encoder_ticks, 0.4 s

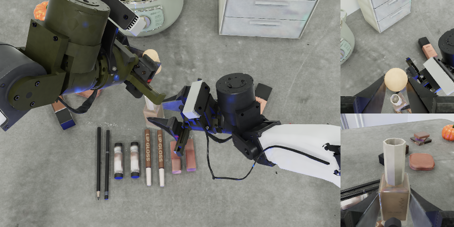R joints 30 106 49 34 -41 -16, 349 18 105, 28 90 -32, 95 -31 -3, 31. L joints -38 88 87 -38 3 8, 347 19 279, 56 -52 -64, -72 -69 -6, 24. Camera 21 -10 703, 48 0 -88, -1 -100 0
2386,3259,2603,2431,1587,1862,31,1613,3049,3039,1615,2082,2144,24

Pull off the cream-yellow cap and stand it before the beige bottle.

2393,3294,2646,2432,1606,1873,0,1627,3028,3001,1628,2067,2122,0
